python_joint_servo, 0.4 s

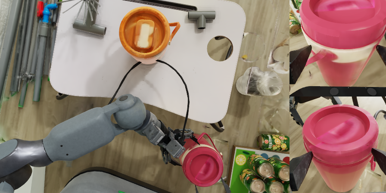R joints -129 60 40 117 12 12 -25, 191 -196 236, 68 53 -51, 61 -79 -1, 88. L joints 45 -61 23 -89 -4 2 63, 250 -113 213, -29 -81 -50, -94 34 0, 94. Camera 438 77 1114, -6 3 -100, 34 -94 -5
right.servo_j([-2.258, 1.053, 0.698, 2.036, 0.204, 0.216, -0.441])
right.gripper.move(0.088)
left.servo_j([0.785, -1.059, 0.395, -1.560, -0.067, 0.039, 1.096])
left.gripper.move(0.094)

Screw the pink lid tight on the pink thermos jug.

right.servo_j([-2.302, 1.194, 0.637, 2.085, 0.136, 0.212, -0.308])
right.gripper.move(0.085)
left.servo_j([0.790, -1.062, 0.397, -1.563, -0.067, 0.038, 1.094])
left.gripper.move(0.088)
